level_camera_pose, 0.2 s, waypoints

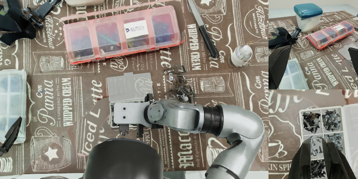R -8 880 69, -49 87 0, 3 2 100, 14. L -279 694 63, 43 26 87, 90 -4 -43, 82. Camera 923, 0 99 16, 100 0 0
R498720267451587500503502600014 L430674266543526587590496457082

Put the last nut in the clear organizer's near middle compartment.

R500714270454589498493499600014
